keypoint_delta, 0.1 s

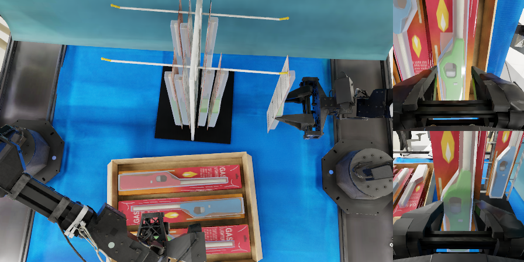R 212 754 266, -99 11 2, 2 0 100, 36. L -79 809 -62, 13 99 -1, 7 -2 -100, 50. Camera 916, 1 96 27, 100 -1 0

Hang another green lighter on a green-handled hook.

R494500503502509534500508462 L498512500495501498494499507
